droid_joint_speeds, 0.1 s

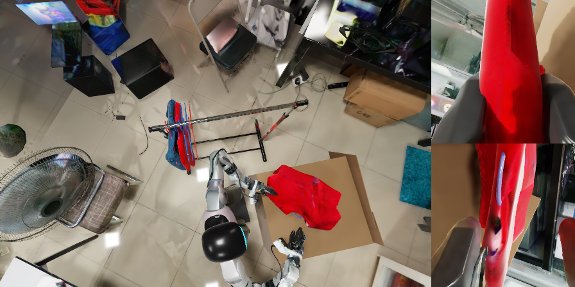R joints -23 -54 8 -12 -15 -24 50, 328 -97 215, 56 69 -46, 31 34 89, 40. L joints -33 78 -79 -29 8 5 38, 282 79 150, 79 -61 1, -24 -33 -91, 22. Camera 18 209 1222, 4 18 -98, 97 -23 0

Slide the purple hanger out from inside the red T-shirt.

[-0.08, 0.53, 0.35, 0.35, -0.56, 0.03, -0.46, 0.59, 0.00, 0.00, 0.00, 0.00, 0.00, 0.00, 0.00, 1.00]
